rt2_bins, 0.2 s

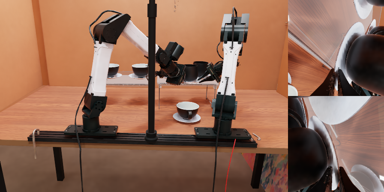R 358 -227 160, 24 78 -57, -19 -54 -82, 7. L 328 -129 160, 66 -48 -58, 47 -34 81, 7. Camera -806 8 443, 95 5 -31, 5 -100 0

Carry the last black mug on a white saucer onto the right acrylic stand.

0 130 128 128 128 129 127 247 130 128 129 128 128 128 246
